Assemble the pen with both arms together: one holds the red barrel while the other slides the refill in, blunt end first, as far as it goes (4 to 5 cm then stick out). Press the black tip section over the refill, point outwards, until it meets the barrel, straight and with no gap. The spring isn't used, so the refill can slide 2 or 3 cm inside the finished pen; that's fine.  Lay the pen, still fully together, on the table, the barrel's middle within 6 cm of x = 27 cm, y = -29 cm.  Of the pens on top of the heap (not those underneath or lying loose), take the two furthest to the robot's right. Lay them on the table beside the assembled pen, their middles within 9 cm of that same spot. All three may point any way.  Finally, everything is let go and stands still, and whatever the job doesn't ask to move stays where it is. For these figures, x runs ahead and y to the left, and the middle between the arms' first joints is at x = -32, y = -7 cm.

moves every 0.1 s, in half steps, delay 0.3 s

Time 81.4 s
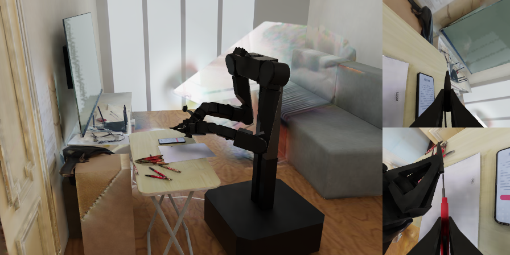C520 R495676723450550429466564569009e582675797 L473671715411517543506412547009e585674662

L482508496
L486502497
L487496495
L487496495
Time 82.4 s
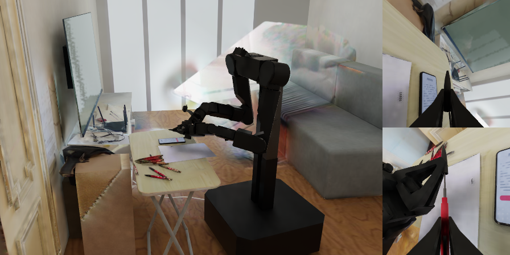C520 R495676723450550429466564569009e582675797 L472673715412519544505412547009e584673662

L492498497
L491498497
L492498497
L492498499
L492496499
L492496497
L491496497
L492496499
L492496499
L492496499
L491496497
L492496497
L494498500
L494498500
L494498500
L494496500
L494496500
L495496502
L497498503
hold
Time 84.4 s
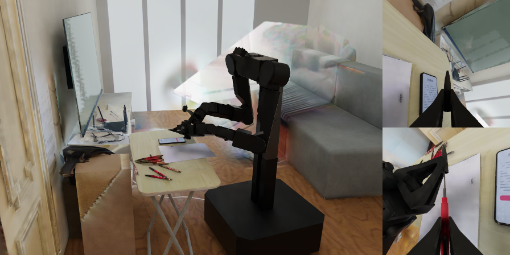C520 R495676723450550429466564569009e582675797 L472673714412519544504412547009e584673662

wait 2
L503498503
L509500503
L513502505
L515504505
L516502504
L519502505
L518502504
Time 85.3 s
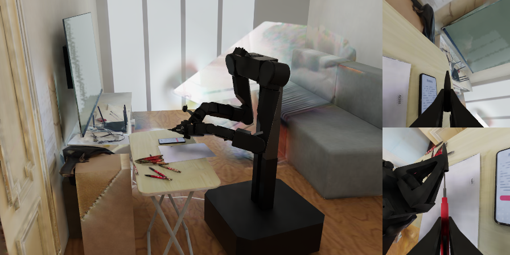C520 R495676723450550429466564569009e582675797 L471673714412519544505412547009e583673662

L514502503
L512502502
L512502502
L512502502
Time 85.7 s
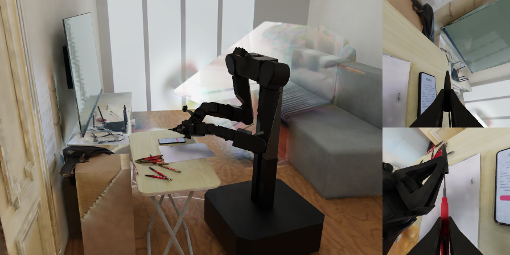C520 R495676723450550429466564569009e582675797 L472673715412519544505411546009e584673662

L512502502
L512502502
L508502503
L504502499
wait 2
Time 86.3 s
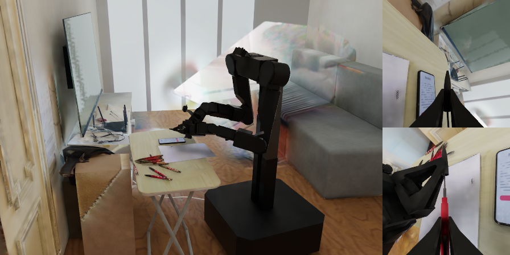C520 R495676723450550429466564569009e582675797 L473673716412518545505411546009e585674662

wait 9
L506500500501498498492
L514500503
L519498507
L516498508
L509498503
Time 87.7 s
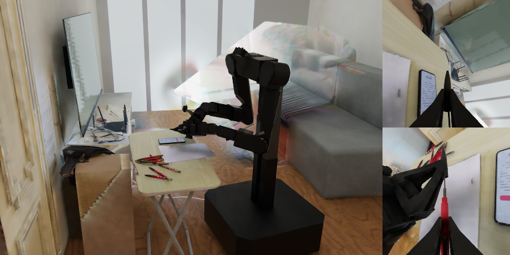C520 R495676723450550429466564569009e582675797 L475673716412519544504411546009e586674662

L508498503
L509500503
L509502503
L511502504
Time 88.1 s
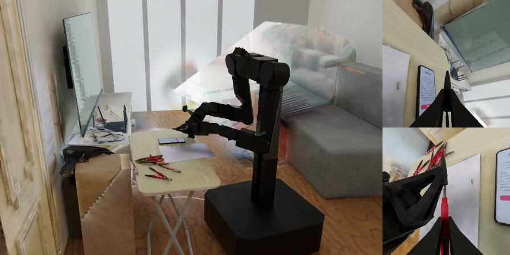C520 R495676723450550429466564569009e582675797 L477673717412519544504411546009e589674663

L512500502
L508502503
hold
hold
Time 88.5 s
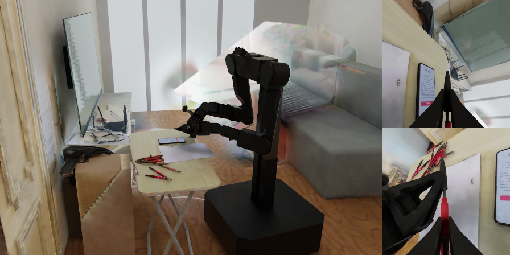C520 R495676723450550429466564569009e582675797 L479673717412519544504411546009e590675663

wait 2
L500502500503500492492
L501506503505500487492
L502498505507500488492
L504500506509502486492
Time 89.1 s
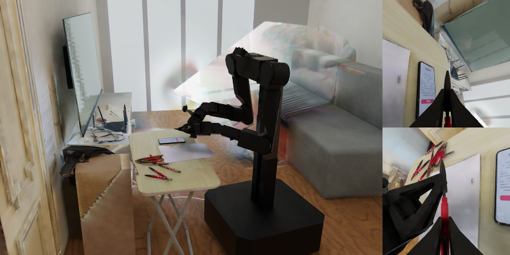C520 R495676723450550429466564569009e582675797 L480674718412520544503411546009e591675663

L505498508507502492492
L506500502
L511502506
L518504509
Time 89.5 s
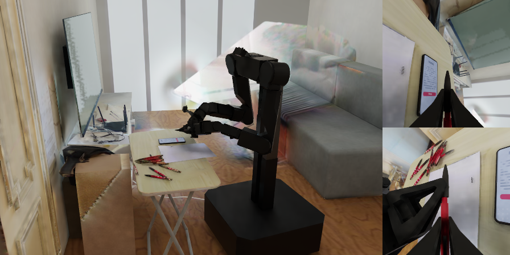C520 R495676723450550429466564569009e582675797 L482675719415526546496410544009e591675664

L520506509
L520504509
L518506509
L519506511
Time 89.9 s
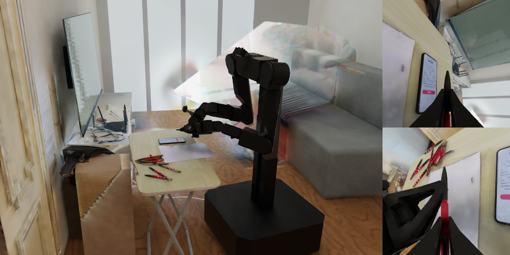C520 R495676723450550429466564569009e582675797 L483674719415526545496410543009e592675664

L525508513
R497500503 L528508517
R494500504 L527508518
R492500505 L525508520503506497492
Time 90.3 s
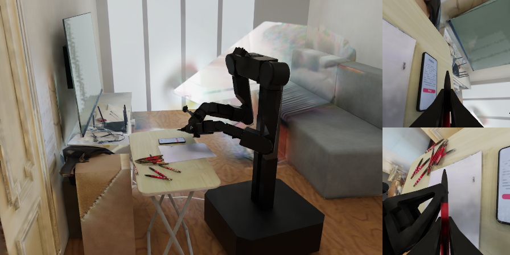C520 R495676722451550429465564569009e582675797 L484674719414525544495410543009e594676665

R491498507 L522508521503506497492
R491498507 L520508520501506496492
R491498507 L520508520503506497492
R489498507 L520508520503506497492
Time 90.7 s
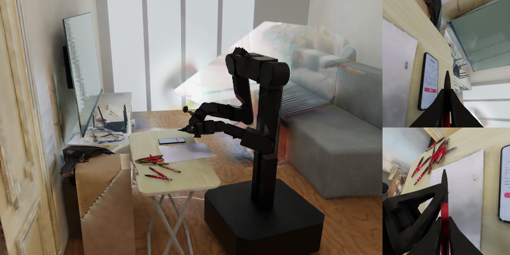C520 R496676722452550428465564568009e582675797 L485674718413525542495410544009e595676665

R489498507 L520510520501506496492
R489500507 L520510520503506497492
R489498507 L508508518503506497492
R489500507 L497510514501506496492
R489500507 L497510514501506496514
R491500507 L499506515503504497514
R492500505 L502508513503502497511
R495502502 L500508506
R495502502 L501508504
R497502503 L501508504
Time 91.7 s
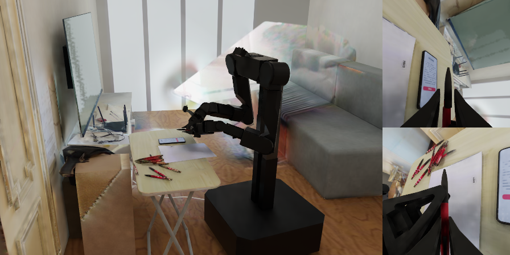C520 R495676722450550429465564569009e582675797 L485674719414526545496410544019e594676665

R495500502 L501508504
R497500503 L510502495
R497500503 L521496484
L526486465499500497500
L524478447494500500500
R483504505504504499491 L489480430477502498500
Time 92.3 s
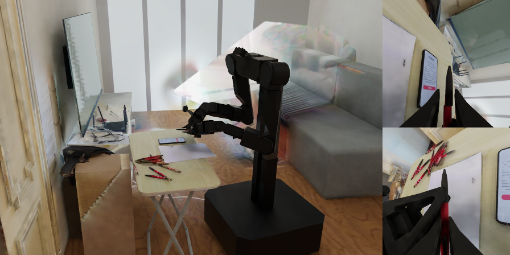C520 R495676722450550429466564569009e582675797 L486675720415526545495410543020e595675664

R468506507509508499491 L463490425462504495500
R441506510517514500491 L429482415448506498500
R426514511522520497491 L420486416447508494500
R411516506523522496491 L423502414446508491500e399442432
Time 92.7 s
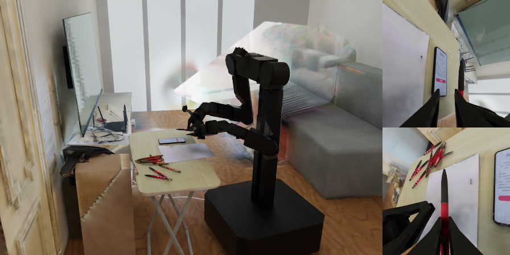C520 R493676723448551431467562571009e580675796 L490676710418537544490415552020e596673657

R402518507525524494491e402504458 L425510409443506488500e407438439
R396522505528524493491 L426516409445504487500
R396526505532522495491 L424510411445504488500
R395530509532524493491 L430510411449504488500
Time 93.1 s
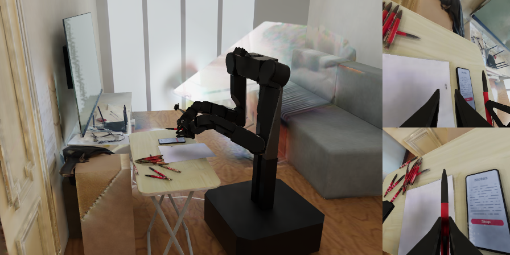C520 R479677729440560448478551583009e569677791 L478674697422552534492437578020e579665644

R397534507531524490491 L435510417453504489500
R401532502531524492491 L444510426457502491500
R408534503533524491491 L452512438461502490500
R424540498531524490491 L464520466472502494500
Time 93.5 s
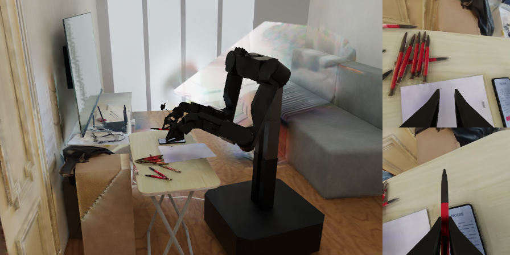C520 R453680735432571479501529596009e546674782 L463677680429569513493474596020e561651634

R433540497531524490491 L469528487484500496500
R447546494520512490491e438464467 L481532510494498498500
R452550491510502491491e450468484 L486524527
R473556503506500494491 L492514529
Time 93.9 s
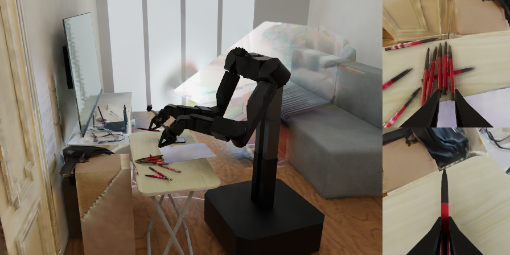C520 R434683739433574510522507597009e528668773 L456680670433574498494498600020e552642632

R491560507504500495491 L494512517
R504556506502500494491 L497510508
R509552503502502494491 L500508506
R510542502 L500504506
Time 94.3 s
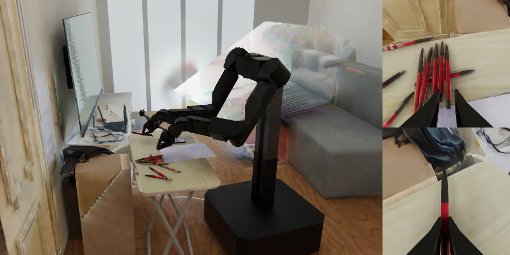C520 R426689737434573516525501597009e520663768 L453684673433574497494499600020e550643635

R512540496500500494491 L500502506
R512530491500498494491e499500502 L500502506
R513522494498498493491e499500504 L499502504
R508510496
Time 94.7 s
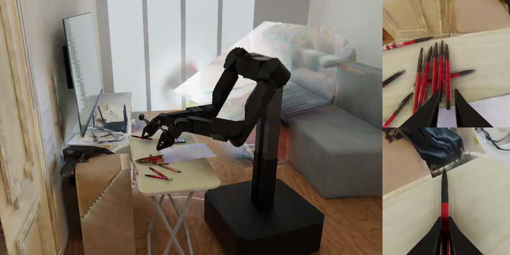C520 R425695739434573518526499596009e520663768 L453685673433574496494499600020e550644635

R505508498
R505508498
R505508498
R505508498
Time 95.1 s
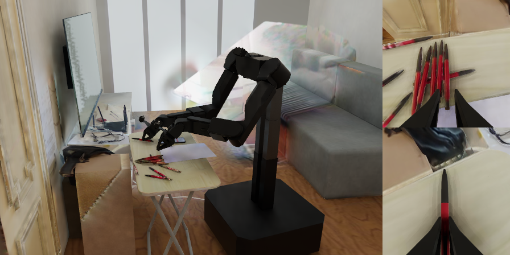C520 R426698738436575517526500597009e520663767 L453685673433574496494499600020e550644636

R505508498
R505506498
R505508498
R505506498
R505506498
R505506498
R505508498
R505508498
R505506498
R505506498
R505506498
R505506498
R505508498
R504508499
R504506501
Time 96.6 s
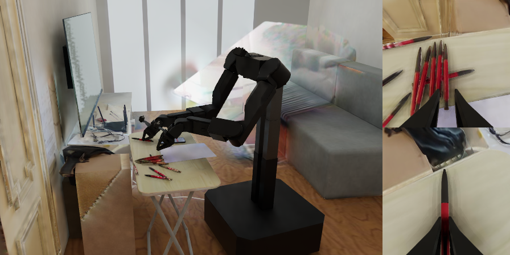C520 R426698738436575517526500597009e520663767 L453685674433574496494499600020e550644636

R504506501
R502504501
R502504501
R504510501 L492510499
R504514501 L485520501500496500500
R504512501502500501514 L485528501
R504512501503500499511 L487528502
R506496500501500498509 L493526495
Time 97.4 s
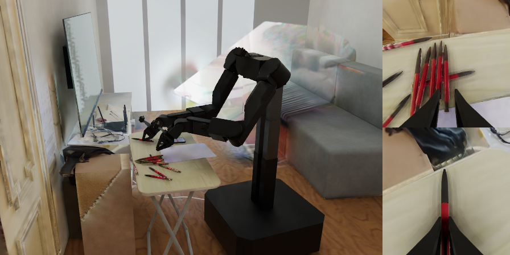C520 R426698737436575517526501597009e520663767 L452686673433574496493500600020e549644637

R508482501 L498522493
R508456501 L499512497
R506436506e490496526 L499504502
R506436530502500505500e494500545
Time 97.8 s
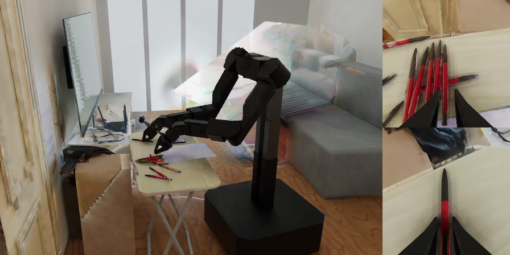C520 R426698737437576516526500597019e520663768 L450691674433574494492501600020e548645640

R507444551504500506500
R511458564502502505500
R519478560
R516492544
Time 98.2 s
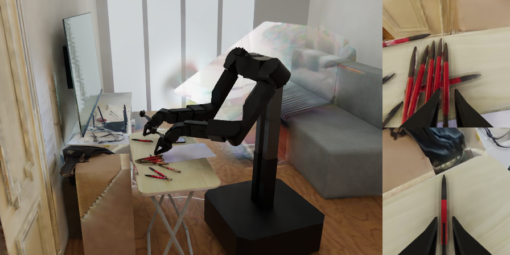C520 R428688739438576516525500597019e519662772 L450692674433574494492501600020e548645640

R512492536
R512492532
R510492536
R508498531
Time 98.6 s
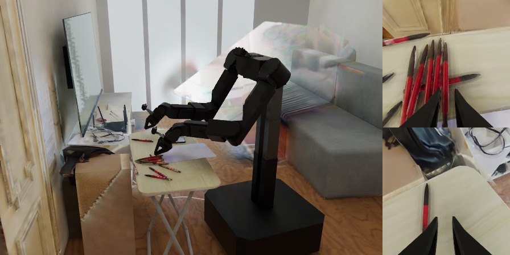C520 R429682748437576517526501597019e520663780 L450692674433574494492500600020e548645640

R508500526
R510500525
R510500531
R507500532
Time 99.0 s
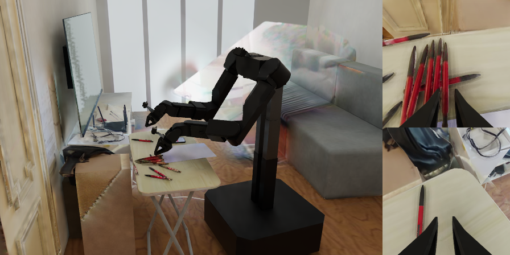C520 R430680751436575516525500597019e520663784 L450692674433574494492500600020e548645640

R506500530
R508500526
R509504522
R508506520
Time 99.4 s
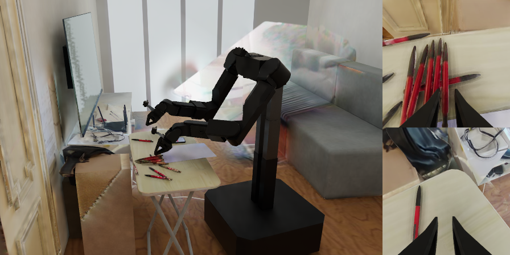C520 R431679754436575516525500597019e521663786 L450692674433574495492500600020e548645640

R507508515
R505508515
R505508515
R504506512
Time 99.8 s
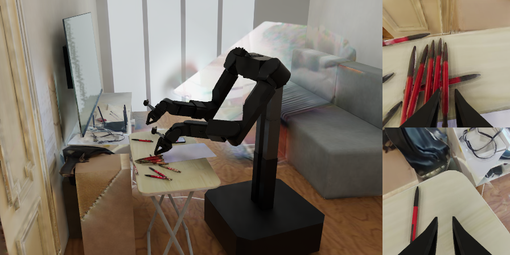C520 R431678755436575516525500597019e521663787 L450692674433574495492500600020e548645640

R502504511
R502504511
R504504508
R502502505
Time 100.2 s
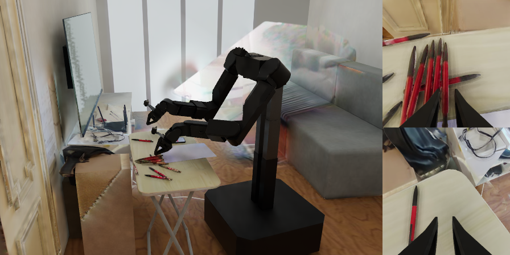C520 R431678755436575517526500597019e521663787 L450692674433574495492500600020e548645640

R502502505
R502502505
R502502505
R502502505
R502504505
R501502504
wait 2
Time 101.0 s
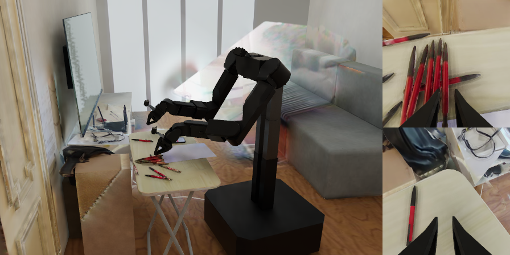C520 R432679756437575517526500597019e522664788 L450692674433574495492500600020e548645640

hold
L499508502
L499514502
L502518501
L504522499
L506526500
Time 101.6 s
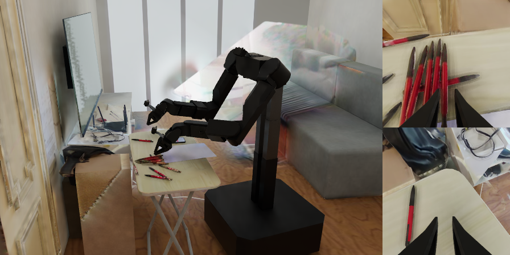C520 R432679757437575517526500597019e522664788 L449692674432574495492500600020e548645640

L507528505
L507526505
L506520502
L507516498
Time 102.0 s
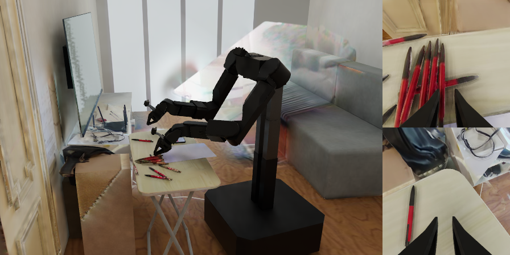C520 R432679757437575517526500597019e522664788 L449693675432573495492500600020e547646642

L506514496
L506514496
L508514496
L506512496
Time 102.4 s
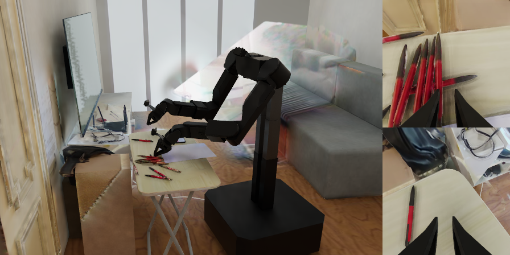C520 R432679757437575517526500597019e522664788 L449695676432573495492499600020e547646643

L508512496
L506512496
L506512496
L506512496
L506512496
L506512496
L506512496
L505512498
L505510498
L505508498
L505508498
L505508498
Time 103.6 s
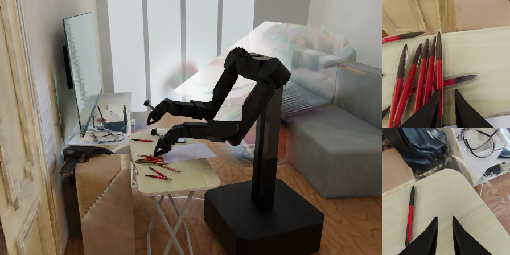C520 R432679757437575517526500597019e522664788 L449695676432573495492499600020e547646643

L505508498
L505508498
L505508498
L505508498
L505508498
L503502497
L503498497
L503494497
L503490499
L499486502
L499484502
L498480499
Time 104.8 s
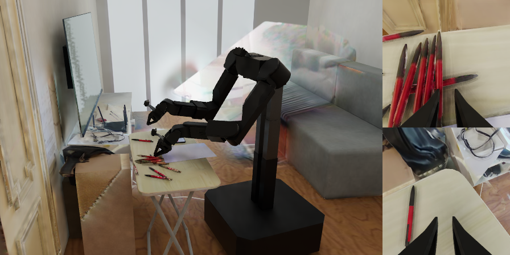C520 R432679757437575517526500597019e522664788 L449695676433574495492499600020e547646643

L496476499
L501466492
L505454487
L510450478497500508500
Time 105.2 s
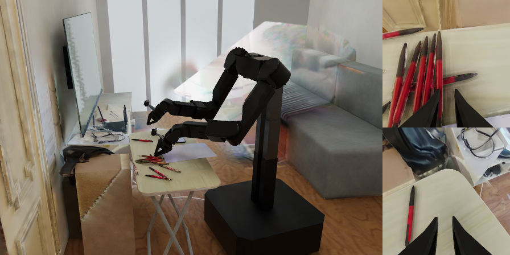C520 R432679757437575517526500597019e522664788 L450695676434575495491499600020e547646642

L510452478497502508500
L510460484497504508500
L503476497498502506500
L497488508498502506500
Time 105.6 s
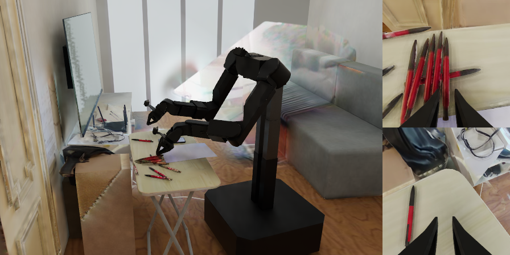C520 R432679757437575517526500597019e522664788 L453691673435576494490499599020e549646640

L495492513500504506500
L495494513498504506500
L495494515
L492494516
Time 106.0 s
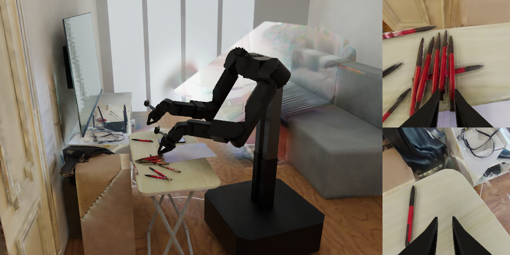C520 R432679757437575517526500597019e522664788 L455691672435576494490499599020e551646637

L490492516
L492490510
L492486505
L490484505
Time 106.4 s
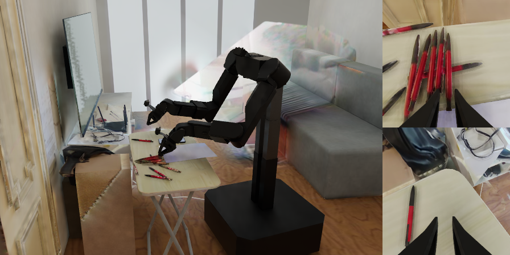C520 R432679757437575517526500597019e522664788 L455693673435575494490499600020e551647638

L490484505
L490484505
L490484505
L492484505
L492484505
L492486504
L492486504
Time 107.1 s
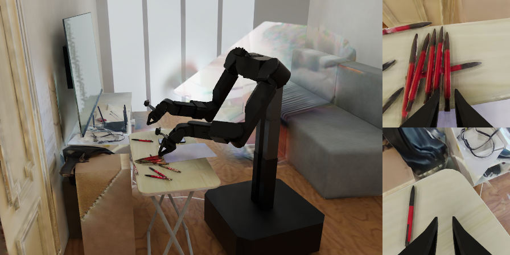C520 R432679757437575517526500597019e522664788 L455693674434575494491500600020e551647639

L494486504
L492486504
L492486504
L492486504
L492486504
L492486504
L496490505
L499494504
L497496501
L497494501
L497496501
L497496501
L497494501
L499494502
L498496499
L497502501
L499508502
L499506504
L498510499
L499514496
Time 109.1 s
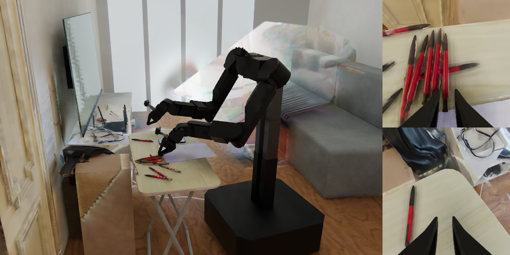C520 R432679757437575517526500597019e522664788 L455693675433574494491500600020e551647639

L501512496
L503512497
L503514499
L503514499
